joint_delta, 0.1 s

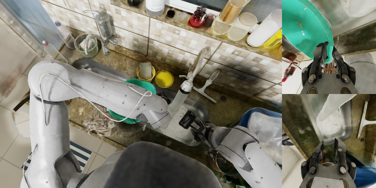R joints -6 -30 25 -125 -6 -12 83, 363 -146 169, 24 31 -92, 95 -27 16, 34. L joints -39 -70 30 -112 -37 48 -60, 332 88 119, 10 17 -98, -49 -85 -19, 9. Camera 175 41 872, 32 14 -94, 41 -91 0

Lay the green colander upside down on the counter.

R500500500500500500500499 L507483527504475495544491
